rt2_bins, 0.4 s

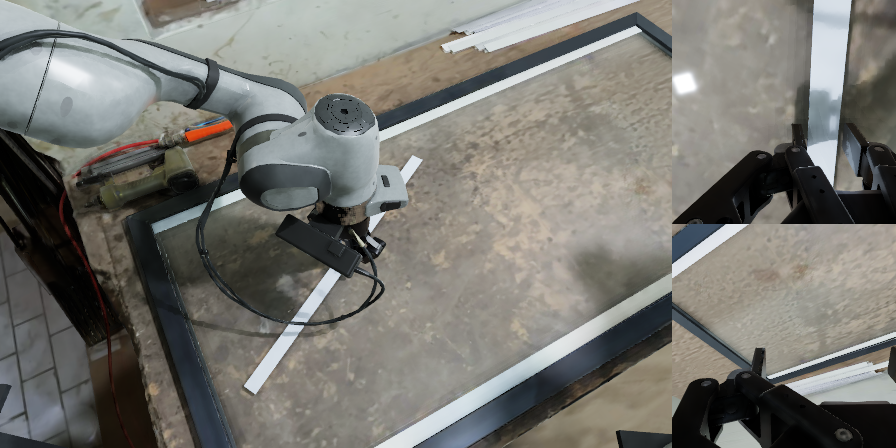R 344 -626 387, 48 -1 -88, 2 100 0, 88. L 330 -51 23, 0 0 -100, 49 87 0, 33. Camera -54 -78 752, 52 6 -85, 8 -100 -2

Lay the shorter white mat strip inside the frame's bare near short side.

0 128 128 128 128 128 128 0 127 129 139 128 128 129 255
